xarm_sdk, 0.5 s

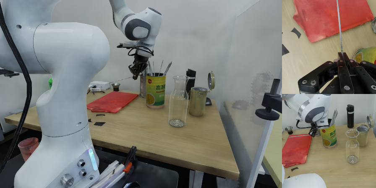R 499 68 221, 20 42 -88, 96 -28 9, 5. Camera -218 -335 386, 85 43 -31, 45 -89 0
arm.set_servo_cartesian([498.8, 68.1, 221.2, 174.5, -27.3, 76.3])
arm.set_gripper_position(50)

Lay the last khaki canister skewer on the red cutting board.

arm.set_servo_cartesian([521.2, 118.0, 165.5, 176.3, -33.3, 75.0])
arm.set_gripper_position(4)
